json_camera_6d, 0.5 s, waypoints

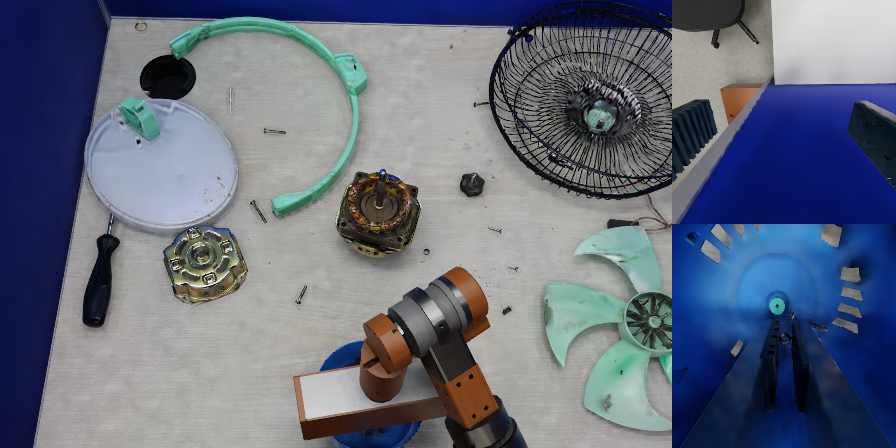R 42 217 916, 1 43 90, 99 -15 7, 8. L -436 30 552, -1 43 90, 5 -90 43, 88. Camera 955, 0 -43 -90
{"right": {"position": [0.042, 0.217, 0.916], "rotation": [-0.165, -0.890, 0.425, 0.986, -0.152, 0.066], "gripper": 0.008}, "left": {"position": [-0.436, 0.030, 0.552], "rotation": [-0.999, -0.044, 0.014, 0.045, -0.902, 0.429], "gripper": 0.088}}

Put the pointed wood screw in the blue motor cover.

{"right": {"position": [0.042, 0.217, 0.914], "rotation": [-0.165, -0.890, 0.425, 0.986, -0.152, 0.066], "gripper": 0.026}, "left": {"position": [-0.436, 0.030, 0.552], "rotation": [-0.999, -0.046, 0.014, 0.047, -0.902, 0.430], "gripper": 0.088}}
